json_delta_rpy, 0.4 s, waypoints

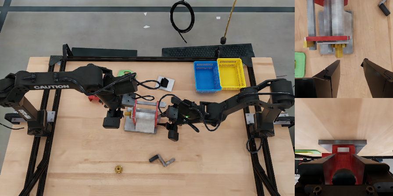R 39 -42 42, 9 81 -58, -99 11 0, 32. L 22 103 193, -4 -26 -97, -99 11 1, 28. Camera -297 2 1028, 41 1 -91, 1 -100 -1

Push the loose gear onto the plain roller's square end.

{"right": {"position": {"x": 0.1, "y": -0.3, "z": 0.2}, "rotation": {"roll": 0.2, "pitch": 0.0, "yaw": 0.0}, "grip": 0.40}, "left": {"position": {"x": -5.6, "y": 0.7, "z": 6.9}, "rotation": {"roll": 0.6, "pitch": -0.3, "yaw": 0.6}, "grip": 0.37}}
